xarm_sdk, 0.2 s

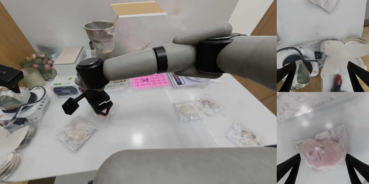R 350 215 38, 1 1 -100, 76 65 2, 76. L 269 436 183, -1 0 -100, -100 3 1, 88. Base. Camera 67 59 427, 69 -1 -72, -2 -100 0
right.set_servo_cartesian([350.0, 215.5, 38.3, 179.1, 0.0, 130.5])
right.set_gripper_position(716)
left.set_servo_cartesian([269.3, 435.8, 183.4, 179.6, 0.1, -91.8])
left.set_gripper_position(827)
base.move(0.0, 0.0, 0.0)

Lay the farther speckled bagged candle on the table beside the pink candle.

right.set_servo_cartesian([351.7, 197.6, 70.4, 178.5, -0.1, 129.5])
right.set_gripper_position(714)
left.set_servo_cartesian([269.1, 435.9, 183.4, 179.7, 0.1, -91.8])
left.set_gripper_position(840)
